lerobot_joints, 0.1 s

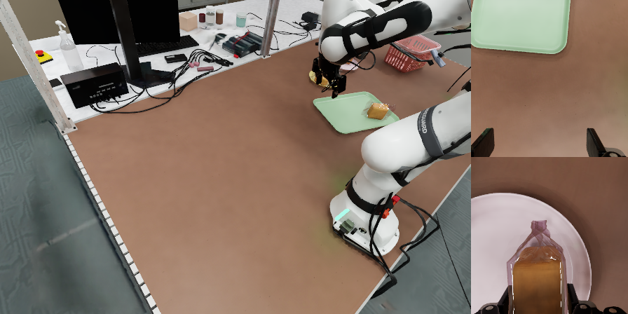R joints -126 -56 125 -96 54 123 -31, 651 -418 52, 1 -1 -100, 20 -98 1, 54. L joints -16 -28 -3 -155 -24 127 100, 338 351 253, -7 -30 -95, -97 25 0, 89. Camera -44 1165 767, 47 -48 -75, -63 -77 10
{"right_j1.pos": -125.8, "right_j2.pos": -56.3, "right_j3.pos": 124.9, "right_j4.pos": -96.5, "right_j5.pos": 53.6, "right_j6.pos": 123.2, "right_j7.pos": -30.8, "right_grip.pos": 61, "left_j1.pos": -16.5, "left_j2.pos": -27.7, "left_j3.pos": -3.0, "left_j4.pos": -154.6, "left_j5.pos": -23.5, "left_j6.pos": 126.6, "left_j7.pos": 99.9, "left_grip.pos": 100}

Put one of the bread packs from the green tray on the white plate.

{"right_j1.pos": -125.3, "right_j2.pos": -55.8, "right_j3.pos": 124.6, "right_j4.pos": -97.2, "right_j5.pos": 53.5, "right_j6.pos": 123.3, "right_j7.pos": -30.8, "right_grip.pos": 70, "left_j1.pos": -16.5, "left_j2.pos": -27.7, "left_j3.pos": -3.0, "left_j4.pos": -154.6, "left_j5.pos": -23.5, "left_j6.pos": 126.6, "left_j7.pos": 99.9, "left_grip.pos": 100}
